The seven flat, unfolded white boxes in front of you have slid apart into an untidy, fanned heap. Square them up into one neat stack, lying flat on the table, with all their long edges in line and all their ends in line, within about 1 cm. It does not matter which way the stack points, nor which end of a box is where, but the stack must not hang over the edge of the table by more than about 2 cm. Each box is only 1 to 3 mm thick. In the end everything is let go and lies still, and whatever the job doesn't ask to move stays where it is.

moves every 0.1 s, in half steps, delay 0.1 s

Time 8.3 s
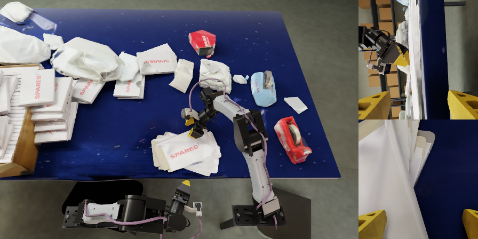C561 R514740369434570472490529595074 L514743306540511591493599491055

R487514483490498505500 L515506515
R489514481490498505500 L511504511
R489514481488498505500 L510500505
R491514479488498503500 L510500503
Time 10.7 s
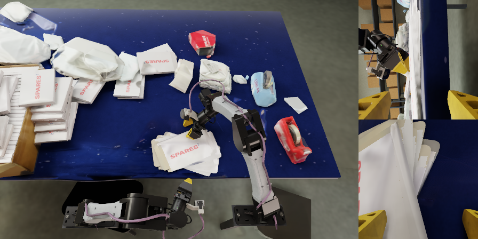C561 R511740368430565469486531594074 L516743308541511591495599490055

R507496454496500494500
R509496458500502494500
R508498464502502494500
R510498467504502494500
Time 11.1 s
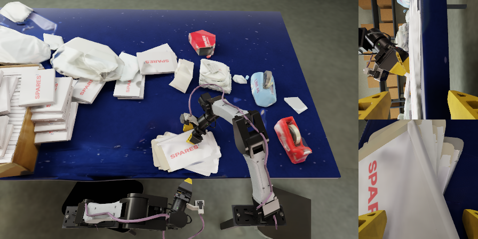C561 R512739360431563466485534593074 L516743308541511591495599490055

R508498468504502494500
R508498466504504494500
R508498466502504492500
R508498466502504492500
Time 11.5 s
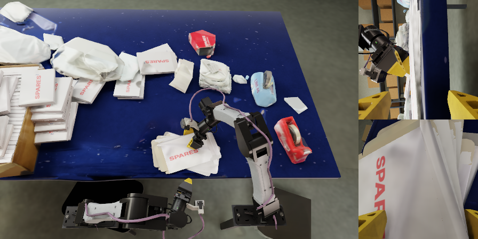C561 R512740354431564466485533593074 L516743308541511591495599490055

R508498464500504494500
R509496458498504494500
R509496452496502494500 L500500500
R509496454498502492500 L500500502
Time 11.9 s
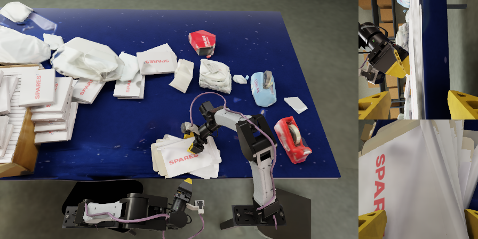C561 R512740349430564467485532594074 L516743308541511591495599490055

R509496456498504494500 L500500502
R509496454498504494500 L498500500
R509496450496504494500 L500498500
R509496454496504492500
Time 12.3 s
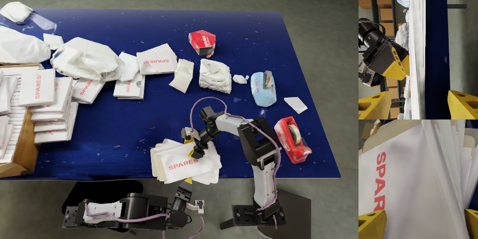C561 R513740343431564468485531594074 L516743308541511591495599490055

R509496452494504494500
R509496450494504494500
R509496450496504494500
R509496452496504494500
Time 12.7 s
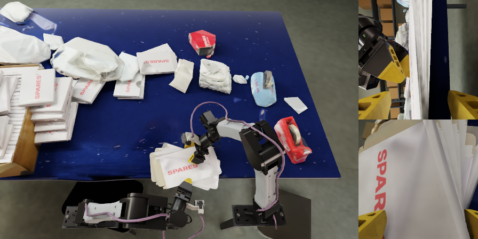C561 R513740337431565468485530594074 L516743308541511591495599490055

R509496448494502494500
R509494446492502494500
R509496450494504494500 L500498500500500500485
R511496451494504494500 L500498500500500500485
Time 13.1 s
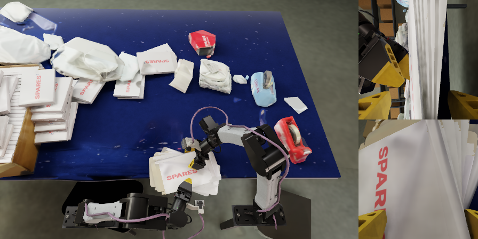C561 R513740331431565468485530594074 L516743308541511591495599490051

R512494465494504494500 L500496500500500500473
R511490483494504494500 L500494500500500500480
R515480511494506496500 L500488500500500500476
R520470531494506496500 L500482500500500498486
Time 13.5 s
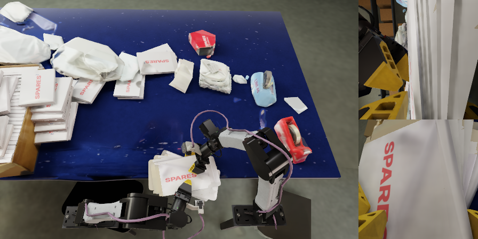C561 R513740327432565468485530594074 L516744308541511591494599491021

R528458538510508493490 L500472500498500498494
R532448538526510494490 L498470500498502498495
R540426542544510495488 L494454502482500499500
R543404549554510497493 L488434507466498498500
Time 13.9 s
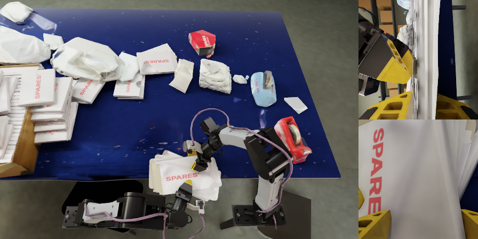C561 R517740328437572469489531594063 L517741307543512590494599489011

R547388559562510502489 L477418517454492499490
R552396575576506501489 L464426530446488499490
R565420592593502494483 L455440543440482498490
R571428592591502491491 L453448553440478502490
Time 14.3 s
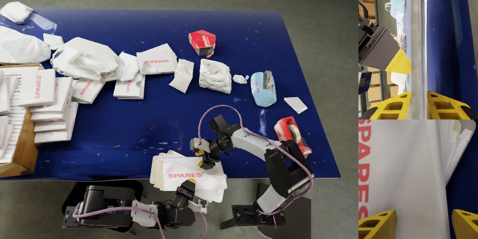C561 R523730328438575478497525597054 L519727305549527583492596473011

R574432577579504493490 L466446536442488504490
R574432569574504496493 L479440521442494501490
R500500500500500500500 L500500500500500500490
R500500500500500500500 L500500500500500500490
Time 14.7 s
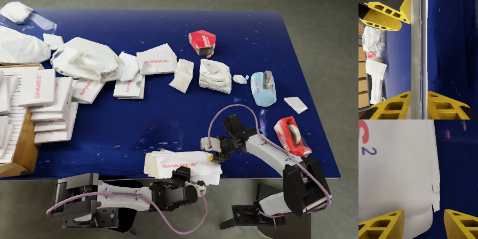C561 R537726335447585506500493600038 L514719314540554574494582443011

R490500499 L500504500506498498490
R499462518515502511500 L506474508502496492490
R490444535523504517500 L509462515507494488490
R488444535523502517500 L509462513507494488490
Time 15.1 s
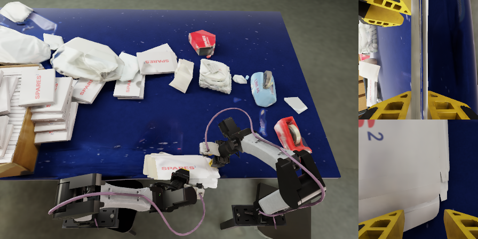C561 R537733330453588496497504600038 L512724312539557572488581442011

R488444535523502517500 L509462513507494488490
R488444535523502517500 L509462513507494488490
R486448533521502517500 L509462511507494488490
R486460525515500515500 L510466507507496488490
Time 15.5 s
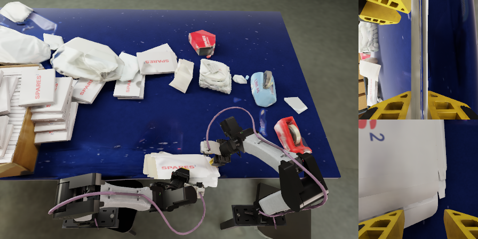C561 R538730332451587499499500600038 L513723313539556573490581443011

R485474519511500513500 L506476504504498492490
R487484513508498508500 L504488502
R492490508504498504500 L504494500
R496494504 L504498500
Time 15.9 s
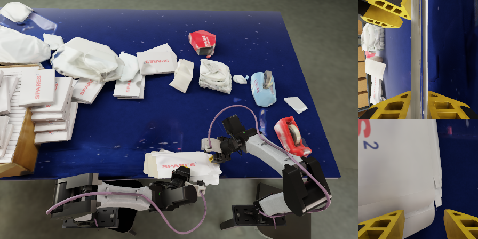C561 R536727334447585504499495600038 L513720314540553575494583444011

R498496502
hold
hold
hold
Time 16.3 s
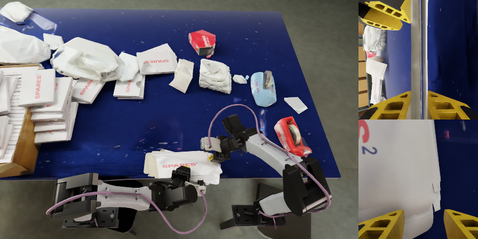C561 R536726335446584504499494600038 L514719314540553575495583445011

R511486513 L500494498496500500490
R524470528 L500488500492498500490
R538468534514502497500 L498480506482498501490
R546482527526504494500 L493478512470500502490
R551498513535504488500 L487480519458502505490
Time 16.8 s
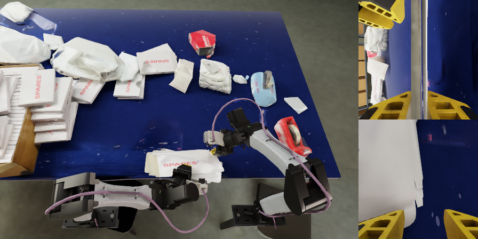C561 R538721340445583509501489599038 L515716315541553575497583444011

R557498519543504487500 L483486519447504507490
R560502532549506485500 L481492517439504508504
R562512534549508483500 L479492517435504508490
R562518532549508481492 L479494517432506506500
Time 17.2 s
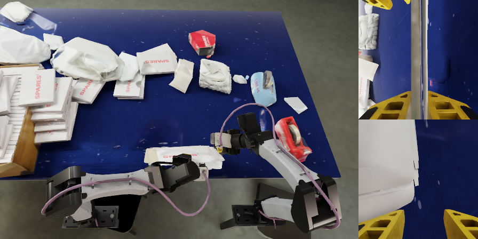C561 R546717343447580530502466594038 L514708323540568562499568427011

R564520534549508481492 L481498517432506506490
R566524534549510481486 L485506517430506504490
R564522536553510481490 L487524511429506508490
R549528519535506484494 L488526505446502505490
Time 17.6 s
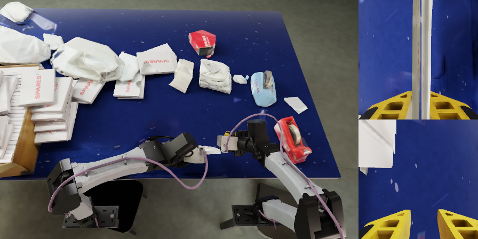C561 R554717347452571552504443582024 L513703329541583539496544410011

R543530513531504484489 L487520513454498503490
R537526514531504486490 L489516511456498501490
R537516518535506488495 L498526500452504503490
R531504522531506490500 L497542484455506507490
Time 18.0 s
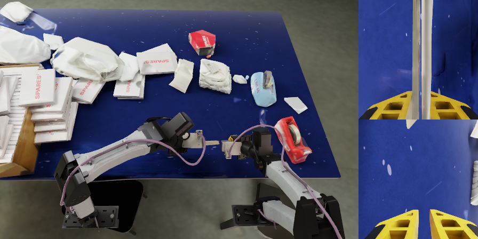C561 R559722348456566561502433574011 L511700336541587529500531405011

R523494523531506492489 L492550473455508509490
R519494521528506494489 L492548469457510507490
R517500515526508494500 L493542478460508506490
R519502513524508493500 L493540482460508506490
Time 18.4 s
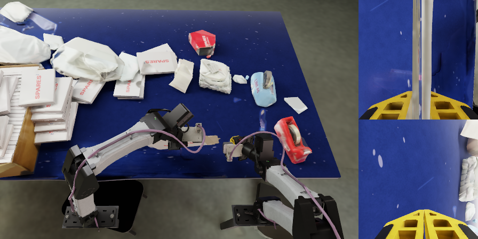C561 R562723349458559569500424565000 L511702339540590517501518402011

R519500513524510493500 L495538482460508506490
R519498513522510493500 L495538476462510506490
R517500511516510495500 L496538468468510504490
R515500509510508497500 L494536462472510504490
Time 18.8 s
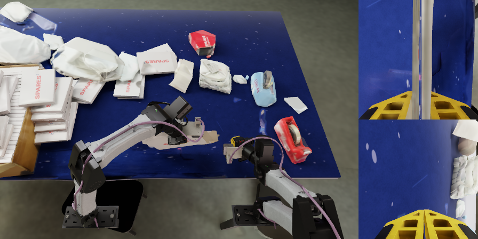C561 R563723350460552575499418557000 L510702342540591510501511401011

R514504507506508496500 L496534462474508504490
R514508505502508496500 L496534464476508505490
R512510503502508496500 L496534466476506505490
R510512501500506498500 L498530470480506505490
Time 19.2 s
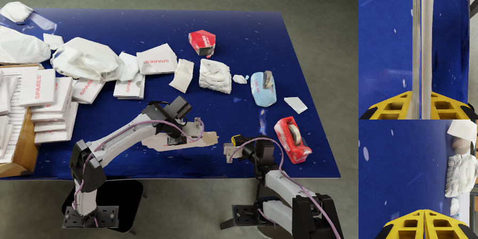C561 R564722351461550577499416554000 L510703341540591506500507400011

R508508500 L499522478484504503490
R504502502 L499512486490502501490
L500504492
hold
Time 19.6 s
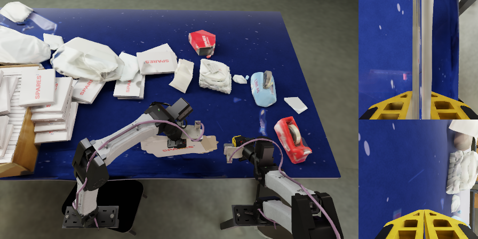C561 R565724351463550578499416554000 L510707338538592498498499400011

hold
hold
hold
R486508493 L498516502
R473514486 L498532502
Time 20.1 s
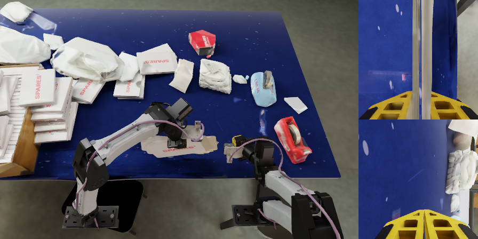C561 R565724351463550579499416553000 L510707337539592498498499400011

R465518484 L500536502502500500514
R465516486 L502526504
R474508492 L500522504
R486502499 L500514504502500498489
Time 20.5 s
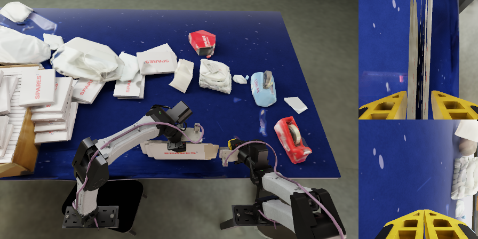C561 R560727348462552577498417555000 L510711337538592497497498400023

R488498499 L500506504
R488500499 L500504504502500500504
R482502495 L498504502502500500510
R482506495 L498504500502500500505
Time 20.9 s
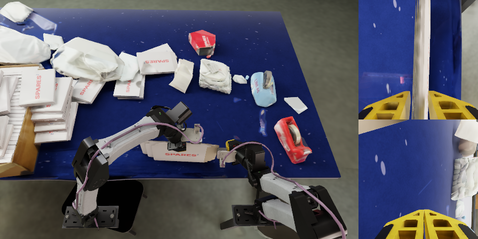C561 R558728348463551578499416554000 L510713337539592497498498400019

R484504495 L498506500
R488502497 L498506500
R492498500 L498502500
R494496500
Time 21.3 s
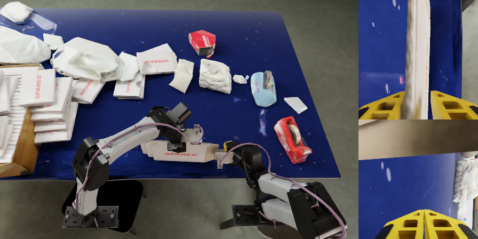C561 R556729347463551578499416554000 L510714337539592497498498400022

R496498500
R494498498
R494498498
R494498498 L498496500
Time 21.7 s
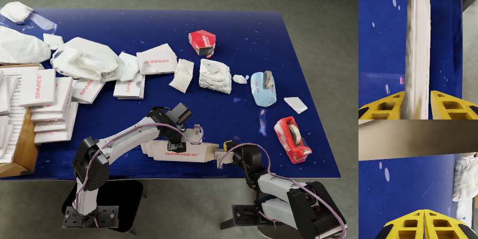C561 R556729347464551578499416554000 L510714337539592497498498400022

R496498500 L498496500
L498496500
L498496500
L500494500
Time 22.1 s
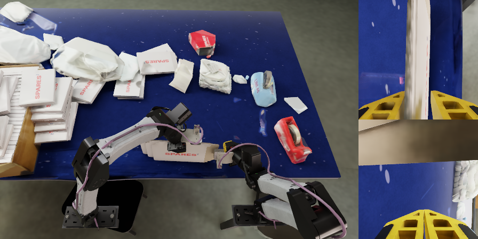C561 R555729347464550578500416554000 L510714337539592497498498400022

L500496500
hold
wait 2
R488500495 L500498498
R477500489 L500500494
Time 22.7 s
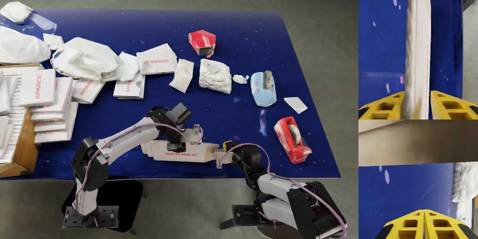C561 R555729347464550578500416554000 L510714338539592498498499400022

R463500490 L492498496
R462500498 L482500497
R462500504500506500500 L476500499
R461494512502508500500 L474502498
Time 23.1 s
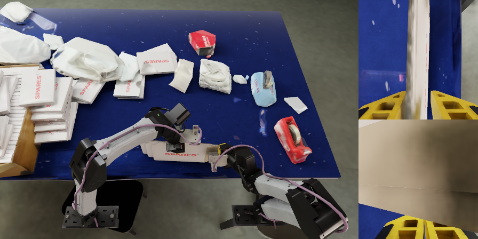C561 R548730344461552576497417555000 L508713336539592498498499400022

R457482519506508502500 L474502504
R457478521508508502500 L474502504
R457480519506508504500 L476502505
R455482517504508504500 L476502503
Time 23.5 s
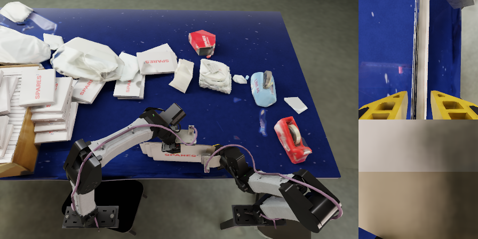C561 R541731343462553576496417556000 L504713336538592499498499400022

R453484517504508504500 L476500503
R451484515504506502500 L476500501
R451488513504506502500 L476500501
R451488513504506502500 L476502499
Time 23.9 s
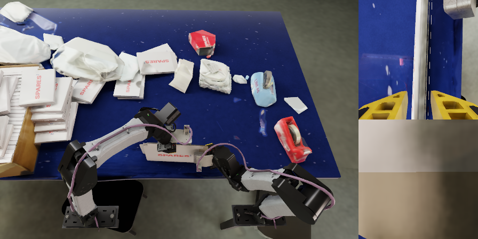C561 R533730344462552577497416555000 L499713337538593500498500400022

R463490512 L476502499
R475490511 L478502497
R511490511 L488500497496502496490
R539490510 L496502498496502496490
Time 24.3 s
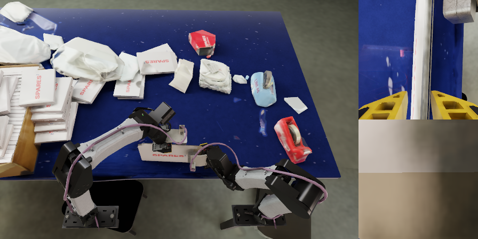C561 R528730344463551578498416554000 L495713337537593500498501400020

R568486508 L502502496494502496489
R584478503 L502504496494502498494
R582474499502494500500 L502504498
R548486495500490498500 L502504498
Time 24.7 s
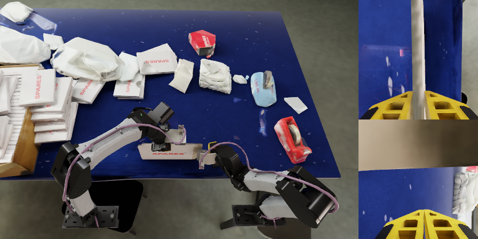C561 R540727346466549580503415553000 L495712337538592500498501400010

R549496491496488494500 L502498498
R557504485494488492500 L502490498
R579500487494490494500 L504482498
R553500487494490494500 L504482498
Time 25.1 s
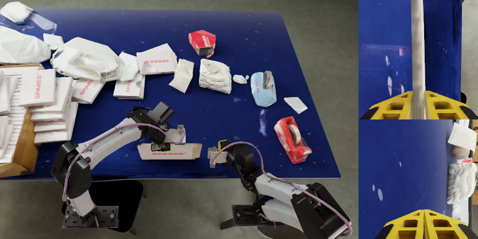C561 R549724346466548581503415552000 L494712337538592499498500400010

R525504481486498501514 L507472484516500499500
R510508475477508509509 L508462468532500498500
R516500473473524516511 L505460456548500501500
R520488475473534522500 L509456454558498499500
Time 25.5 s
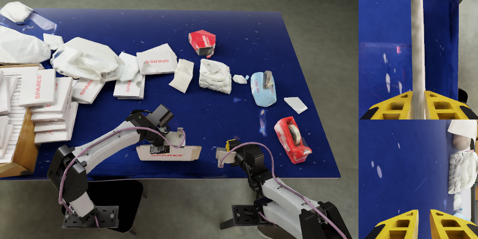C561 R557723345468550580507417555011 L493711332536593503496505400010

R518486475471540522511 L510468473564492498500
R518492471471544522508 L509484485566488498500
R512500465469548522511 L508494492566484496500
R510504463469550522508 L510492497568484494500
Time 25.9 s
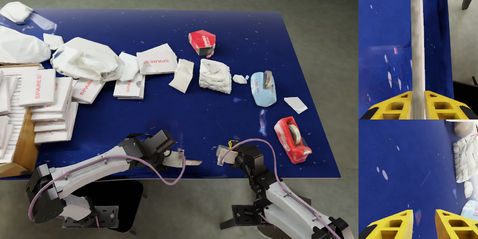C561 R557720341474555579526425561023 L493709320535590525489530405010

R508502466469552522512 L512490501571484490500
R510498469471556522508 L514488503573482486500
R508498470473556522511 L514492507573482486500
R506500470473556522507 L514496507573482486500
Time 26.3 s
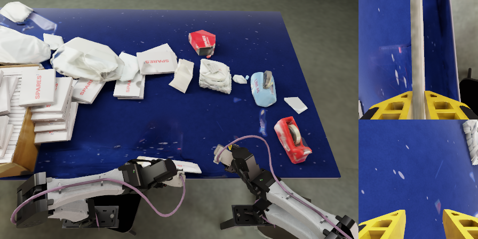C561 R555720335482564575546438564038 L493714313534581548486555418010

R506502470473556520511 L511498509571482484500
R504500470475556521508 L510500507571482484500
R502498472475556521512 L510504509573480482500
R502498472477556521508 L510508507573482482500
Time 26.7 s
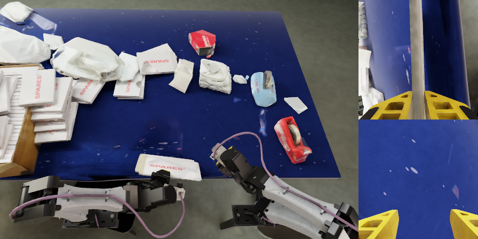C561 R552721331491573568566453559052 L493720309536563569485577438010

R500498472477556521511 L508512508573482482500
R498500470477554521507 L506512506571484482500
R498500470477554521511 L504516506571486482500
R496500470477554521508 L502518504569488482500
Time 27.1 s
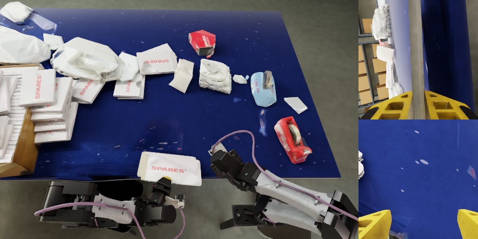C561 R549722327497580560583468546066 L494729307537538585486593465010

R498498474479548519512 L500522508551488481500
R497498476481538515508 L500522508535488480500
R501498478483530511500 L496522506523490481500
R501498480486524507500 L494518506513492485500
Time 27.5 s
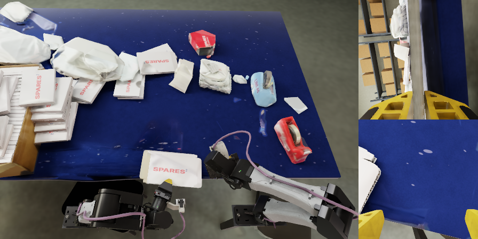C561 R547722324501584554593480531079 L495737307537519591489598484010

R501496484488518505500 L494514506508492492500
R497496484486520507507 L494514506506492496509
R493496482486522507507 L494516504504492498509
R491496481485524509500 L492516504502494498507
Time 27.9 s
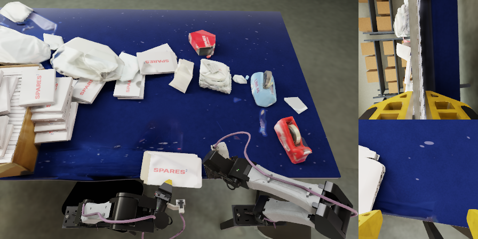C561 R547723322501587549597487522083 L496740307537513592493599489011

R495496482486520507500 L492510504502494494500
R499496484483524509508 L492510500502496492528
R499496484481528509508 L494512496502500492528
R501496486481528509500 L494512494502500492515
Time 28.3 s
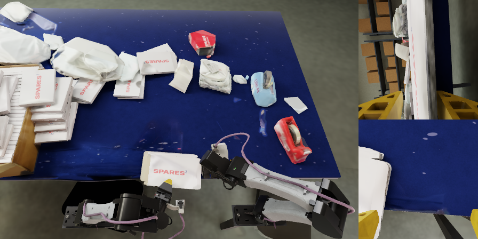C561 R544723320500590543599495510092 L495742308537513592492599489038

R505496490486520505500 L494508494502500492500
R508496492490512501500 L494508498502500492500
R510494495494508498500 L494506498502500492500
R510494497496504496500 L494506498502500492500
